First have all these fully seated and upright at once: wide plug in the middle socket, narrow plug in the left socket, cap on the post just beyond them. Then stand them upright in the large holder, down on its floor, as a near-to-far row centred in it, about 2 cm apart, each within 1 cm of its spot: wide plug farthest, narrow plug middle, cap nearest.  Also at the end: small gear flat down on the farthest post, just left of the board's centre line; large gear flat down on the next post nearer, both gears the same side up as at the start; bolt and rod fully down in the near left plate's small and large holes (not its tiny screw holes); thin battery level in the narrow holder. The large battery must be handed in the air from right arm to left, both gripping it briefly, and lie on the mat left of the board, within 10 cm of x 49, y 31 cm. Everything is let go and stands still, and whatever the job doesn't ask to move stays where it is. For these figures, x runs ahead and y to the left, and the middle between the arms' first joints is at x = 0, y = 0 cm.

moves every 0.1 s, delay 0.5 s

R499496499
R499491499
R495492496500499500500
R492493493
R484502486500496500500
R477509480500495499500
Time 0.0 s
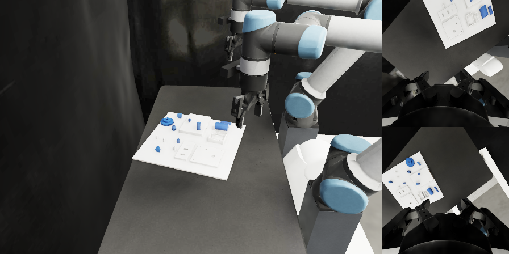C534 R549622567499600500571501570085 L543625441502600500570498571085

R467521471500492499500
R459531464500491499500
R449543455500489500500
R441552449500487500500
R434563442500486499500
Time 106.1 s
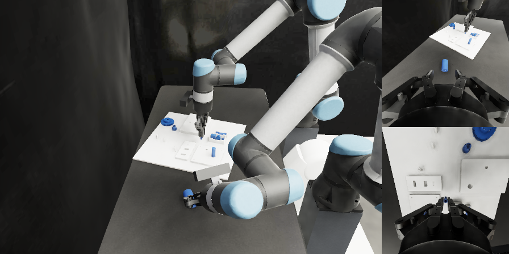C534 R513683506500600500532500595011 L507670411473567569593500536059

R500500497
hold
hold
hold
hold
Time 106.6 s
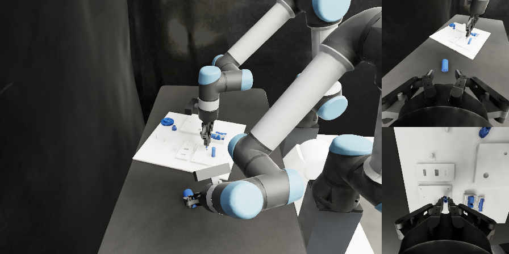C534 R517684498500600500532500595011 L507670411473567569593500536059

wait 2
R500501500
R500502500500500501490
R500502500
R501503500
R502503500
R502504501
R502504501
R502505501
R502505501
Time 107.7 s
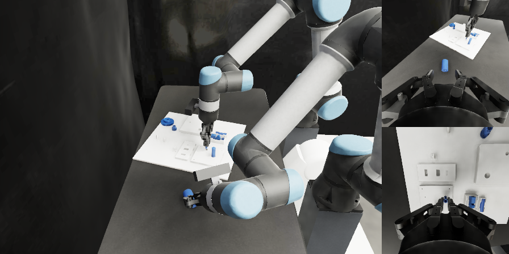C534 R516685497499600500532501595011 L507670411473567569593500536059

R502505501
R502504501
R502503501
R502503501
R502502501
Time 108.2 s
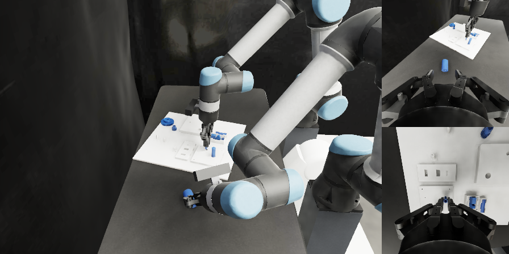C534 R516685497498600500532501595011 L507670411473567569593500536059

R502502501
R502502501
R502502500
R502502500
R502502501
R502502501
R502502501
R502502501
R502502501
R503501501
R505500501
R505500502
R504500503
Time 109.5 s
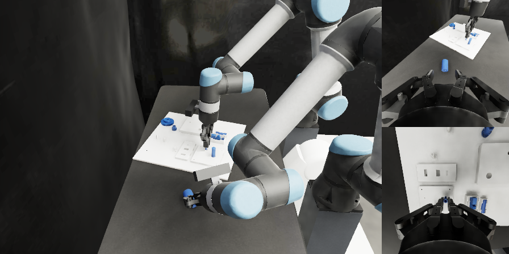C534 R516686497498600500532501595011 L507670411473567569593500536059

R502501503
R501501503
R499500502
R498500501
R498500500
R498500499
R499500498
R500499498
R501499498
R502499498
R502499499
R503499500
R502499501
R502498502
R501498502
R499499501
hold
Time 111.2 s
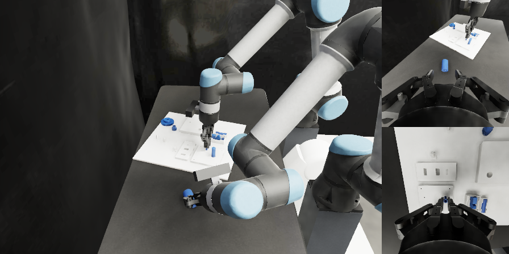C534 R517686498499600500532501595011 L507670411473567569593500536059

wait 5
R499502500
R500504500
R500506500
R499506500
R500505500
R500504500
R500503500
R501502500
hold
R501501500500500500514
R500500500500500500512
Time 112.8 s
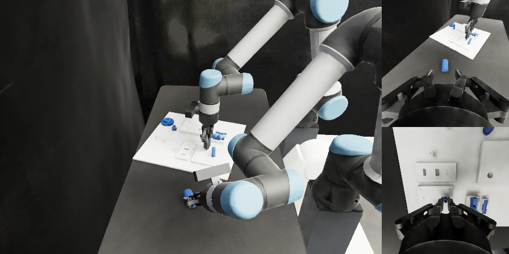C534 R516687498499600500532501595011 L507670411473567569593500536059

R501500500500500500512
R501500500500500500512
R501497500500500500508
R500494500
R500488500
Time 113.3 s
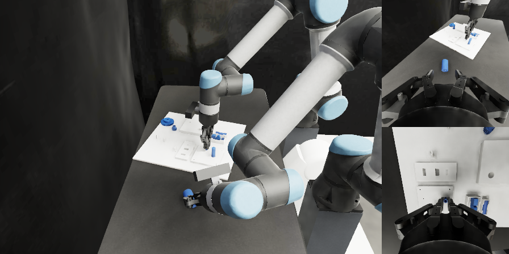C534 R516688498499600500532501595011 L507670411473567569593500536059

R500483500
R496483502500500500510
R493485505500500501510
R481488519500500501510
R470491532500500501510
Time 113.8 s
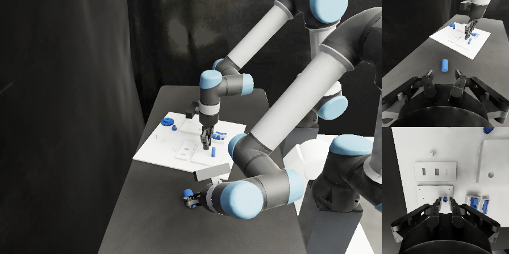C534 R517688498499600500532501595023 L507670411473567569593500536059

R452493552
R437496569500500500500
R426499581
R420501589
R425502584500500499500
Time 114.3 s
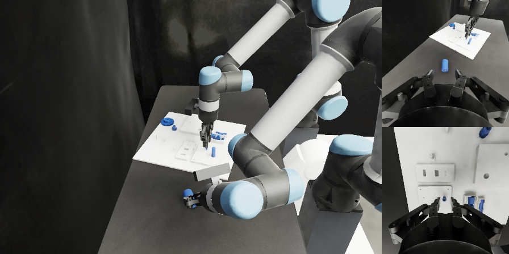C534 R515684500499600500532500595033 L507670411473567569593500536059

R432503576
R449503558
R464503541
R478502525
R487501514
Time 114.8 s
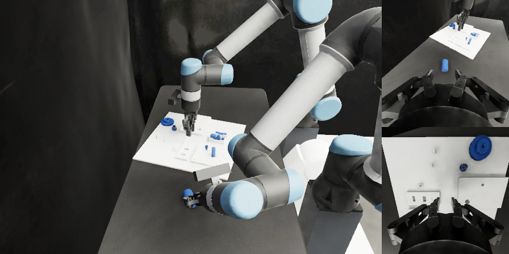C534 R494684522499600500532500595033 L507670411473567569593500536059

R493500507
R496499503
R497499501
hold
hold
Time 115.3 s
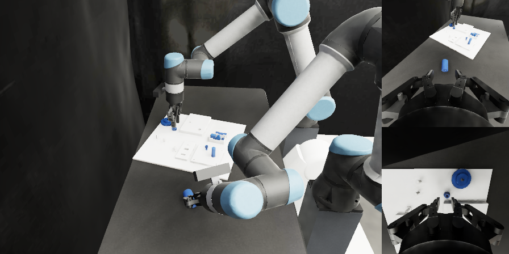C534 R482685536500600500532500595033 L507670411473567569593500536059

R501499498
R501500498
R501500498
hold
hold
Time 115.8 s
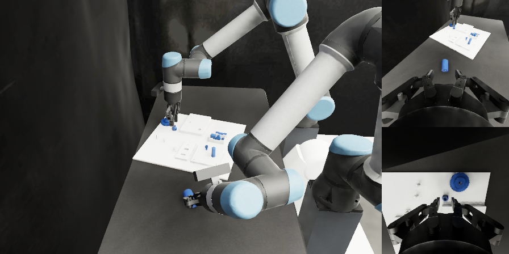C534 R481685537500600500532500595033 L507670411473567569593500536059

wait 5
R501506501
R502512501
R502514501
R501516501
R500512501
R500509501
R500506501
R500505501
R500504502
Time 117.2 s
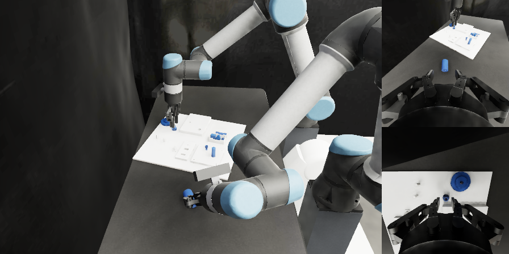C534 R481687537499600500532500595033 L507670411473567569593500536059

R500503501
R500503501
R500502501
hold
hold
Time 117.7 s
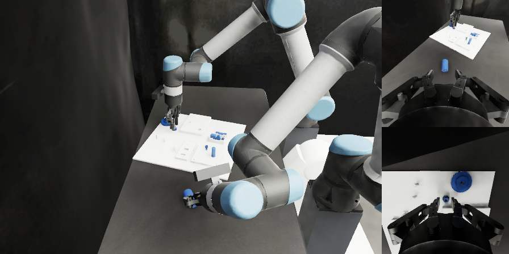C534 R481689537499600500532500595033 L507670411473567569593500536059

hold
hold
hold
R500499500500500500467
R500500500500500500467
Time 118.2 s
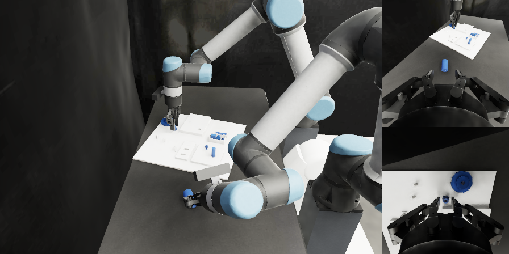C534 R481690537500600500532500595033 L507670411473567569593500536059

R500500500500500500467
hold
R500495500500500500477
R500490500500500500487
R497487497500500500486
R493486493500500500486
